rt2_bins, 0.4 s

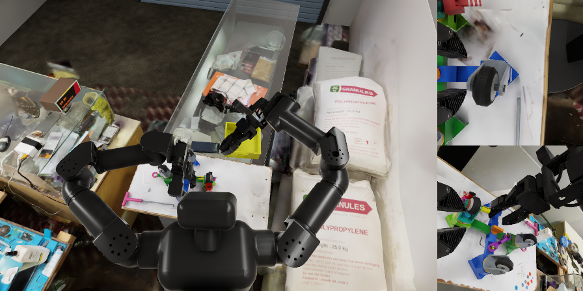R 420 -65 167, -45 69 -57, 89 28 -37, 21. L 315 99 61, 0 0 -100, 14 99 0, 43. Camera -159 -7 1091, 55 -3 -84, -2 -100 3

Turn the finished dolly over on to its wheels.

0 128 128 128 128 128 128 204 128 128 118 128 128 128 152
